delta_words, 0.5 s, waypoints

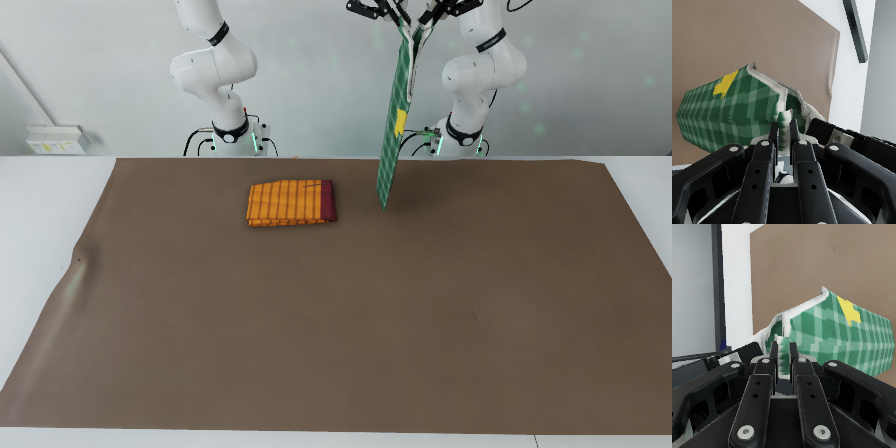R 120 336 690, 64 71 -29, -74 67 2, 12. L 167 337 694, -58 72 -37, -75 -66 -11, 12. Camera 879, 0 81 59, 100 -1 0

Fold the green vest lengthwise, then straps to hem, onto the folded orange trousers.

R left 12 down 18 near 1 tipright 1 close 12 L left 11 down 17 near 1 tipleft 1 close 12
